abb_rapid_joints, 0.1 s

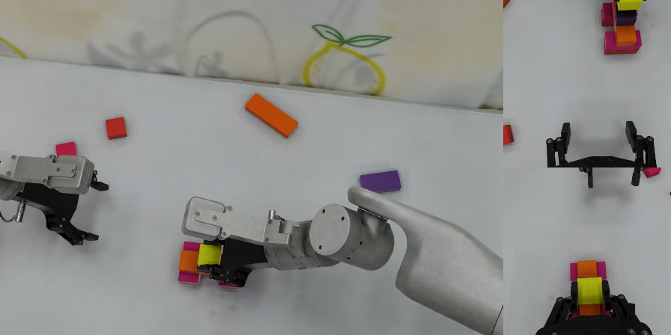R joints 63 34 -94 -97 47 29 24, 350 82 93, 0 67 -75, 100 0 0, 29. L joints -51 60 74 -72 -26 -7 -66, 399 269 70, 0 -61 -79, -100 0 0, 70. Camera 157 5 1023, 33 4 -94, 12 -99 0
T_ROB_R: MoveAbsJ [63.1,33.8,-93.7,-96.7,46.8,28.8,24.3], vmax, fine, tool0;
T_ROB_R: g_MoveTo 28.6;
T_ROB_L: MoveAbsJ [-50.7,60.2,73.7,-71.8,-26.3,-6.8,-65.6], vmax, fine, tool0;
T_ROB_L: g_MoveTo 69.9;

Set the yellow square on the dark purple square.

T_ROB_R: MoveAbsJ [63.3,33.3,-93.9,-96.3,46.6,28.4,24.8], vmax, fine, tool0;
T_ROB_R: g_MoveTo 18.2;
T_ROB_L: g_MoveTo 70.6;
